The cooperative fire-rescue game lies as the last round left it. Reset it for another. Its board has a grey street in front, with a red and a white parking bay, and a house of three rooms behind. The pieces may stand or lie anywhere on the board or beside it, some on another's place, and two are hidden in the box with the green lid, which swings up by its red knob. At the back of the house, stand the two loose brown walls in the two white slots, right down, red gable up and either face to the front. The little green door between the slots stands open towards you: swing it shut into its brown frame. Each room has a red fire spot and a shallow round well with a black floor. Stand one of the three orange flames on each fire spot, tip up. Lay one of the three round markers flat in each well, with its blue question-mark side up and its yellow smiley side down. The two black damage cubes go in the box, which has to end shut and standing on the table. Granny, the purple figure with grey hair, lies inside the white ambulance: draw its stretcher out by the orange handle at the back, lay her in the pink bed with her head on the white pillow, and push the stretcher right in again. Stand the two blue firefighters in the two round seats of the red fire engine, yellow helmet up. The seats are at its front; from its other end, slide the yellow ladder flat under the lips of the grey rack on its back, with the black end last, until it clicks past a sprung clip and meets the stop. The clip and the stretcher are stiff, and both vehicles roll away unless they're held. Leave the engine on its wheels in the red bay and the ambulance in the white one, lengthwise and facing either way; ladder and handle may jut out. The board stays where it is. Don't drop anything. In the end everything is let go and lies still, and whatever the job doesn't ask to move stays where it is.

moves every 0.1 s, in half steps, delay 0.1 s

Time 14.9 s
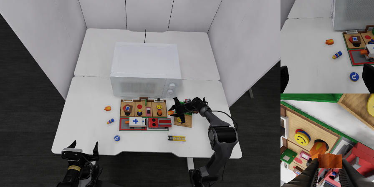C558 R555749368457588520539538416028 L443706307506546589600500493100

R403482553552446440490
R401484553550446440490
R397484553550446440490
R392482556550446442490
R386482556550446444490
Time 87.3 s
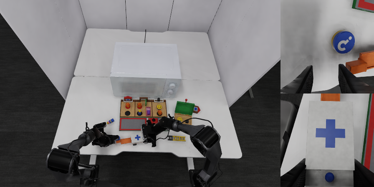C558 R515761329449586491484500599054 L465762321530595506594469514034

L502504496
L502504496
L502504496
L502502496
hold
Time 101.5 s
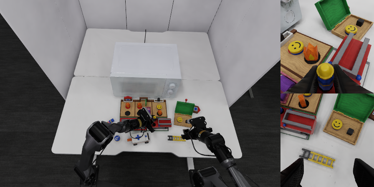C558 R579724329487584552597501523067 L535751358575550543549500413020

L502506500
L502504502
L502504502
L502506502
L502506500
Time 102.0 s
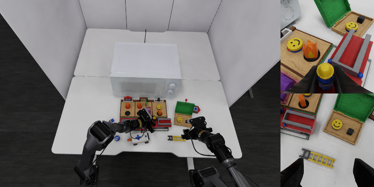C558 R579724329487584552597501523067 L535753358575551543549500413020

L502508502
L502510502
L502504502
hold
hold
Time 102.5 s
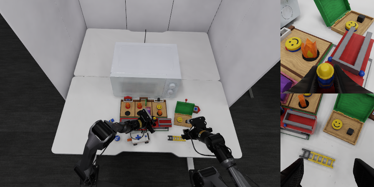C558 R579724329487584552597501523067 L535754358575550543549500413020

hold
hold
hold
hold
hold
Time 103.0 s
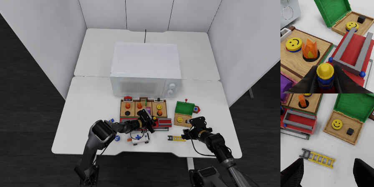C558 R579724329487584552597501523067 L535754359576549543549501413020

hold
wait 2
L500502498500500502519
L500502498500500502519
L500502498500500500512
hold
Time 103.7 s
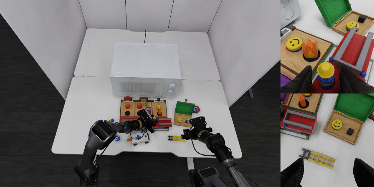C558 R579724329487584552597501523067 L535754359575549543550501413037

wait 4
L490486497
L479472491502498498500
L459454485496486496500
L442438480490478495500
L417456490471456492500
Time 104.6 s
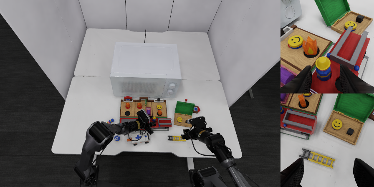C558 R579724329487584552597501523067 L530749355574550546553499415037

L398480501455440491500
L392502508445430490500
L394510507441426488500
L400510509441424482500
L406510507442424480500
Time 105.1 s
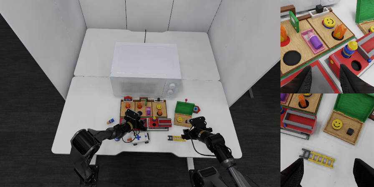C558 R579724329487584552597501523067 L510747355553563556583471453037

L412510506444426476500
L416510504446426474500
L420510502446426470500
L424508499448426470500
L428506499450426467500
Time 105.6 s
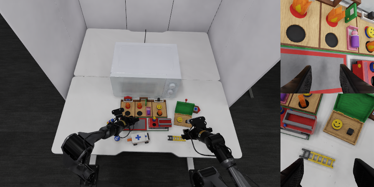C558 R579724329487584552597501523067 L493750356536577553585450515037

L432504501451424465500
L434502503451424465500
L436498504453424463500
L436498504457428463500
L438498504459426461500
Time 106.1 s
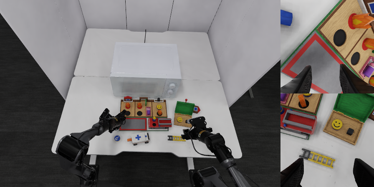C558 R579724329487584552597501523067 L479752355529586542548449572037

L440496504459426459500
L440496504461426457500
L440496504461426457500
L438498504463426456500
L444500504465432458500
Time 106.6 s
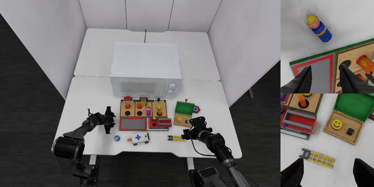C558 R579724329487584552597501523067 L465753356532588535489467594037

L448506502465436458500
L464512503469448464500
L474516504472458468500
L488520507478472477500
L494522506481484483500
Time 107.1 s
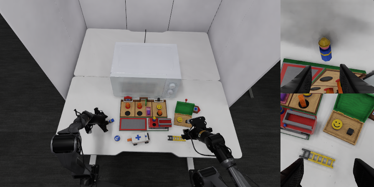C558 R579724329487584552597501523067 L457756356539587530450493587037

L500512506489492489500
L500504504493496492500
L502498504
L502496504
L502496502
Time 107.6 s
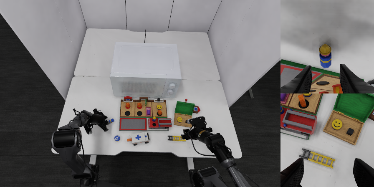C558 R579724329487584552597501523067 L457759356541587528447498585037

L502496502
hold
hold
hold
hold
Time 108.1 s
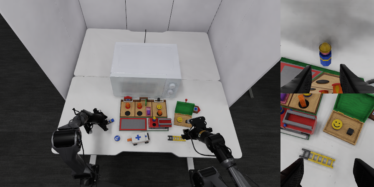C558 R579724329487584552597501523067 L457758357542586527447499585037

hold
L504512504
L510524505
L515538509
L513546513
L511542511
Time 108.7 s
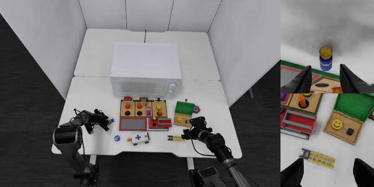C558 R579724329487584552597501523067 L459763358543586526446502584037

L509536507
L504522504
L502512500
L500506498
L500504496
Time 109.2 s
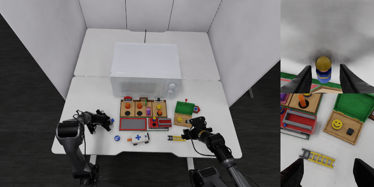C558 R579724329487584552597501523067 L460767359543586527446501584037

L500504496
L500506496
L500504496
L500504496
L500502496
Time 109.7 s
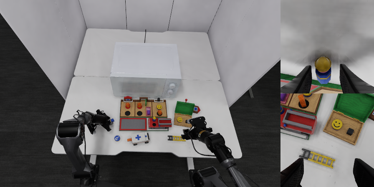C558 R579724329487584552597501523067 L460767359542586527446500584037

hold
hold
hold
hold
L500500500502502500472
L500500500502502500472
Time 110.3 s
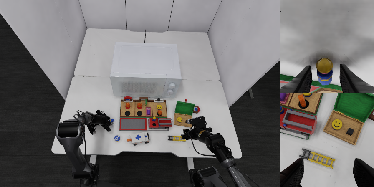C558 R579724329487584552597501523067 L460768359542587527447500585024

L500500500500500500486
L500500500500500500491
L500500500500500500491
L498500500500500500491
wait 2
L500482500506500500490
L502464500510500499490
